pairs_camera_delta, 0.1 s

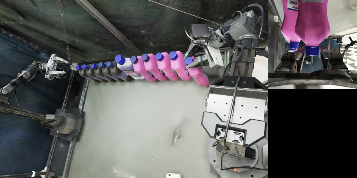R 196 -97 650, -58 40 71, 12 91 -41, 30. L -391 -125 1022, 95 7 -32, -16 96 -25, 53. Camera 823, -51 -29 -81

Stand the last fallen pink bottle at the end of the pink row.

R: position x=-3 y=-13 z=+0 rotation rx=+2.7 ry=-0.5 rz=+4.5 grip=-30 | L: position x=+0 y=+0 z=+0 rotation rx=+0.1 ry=+0.0 rz=-0.1 grip=+1
